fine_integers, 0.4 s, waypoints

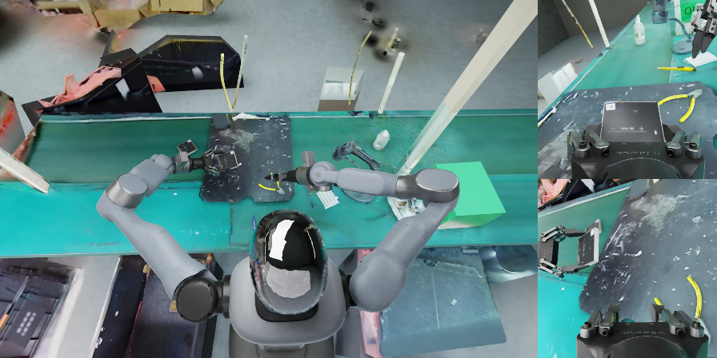R 512 17 156, 36 65 -67, 31 -76 -57, 40. L 618 204 143, 33 -83 -45, -94 -22 -27, 80. Camera -97 29 1230, 49 -1 -87, -5 -100 -2
51204,1724,15595,-23718,-2255,-6040,4016,61796,20439,14312,17177,-16008,13048,8027

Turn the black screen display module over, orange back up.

46107,4500,19575,-19301,-727,-7069,4040,54842,17724,17875,12324,-19002,12735,6470
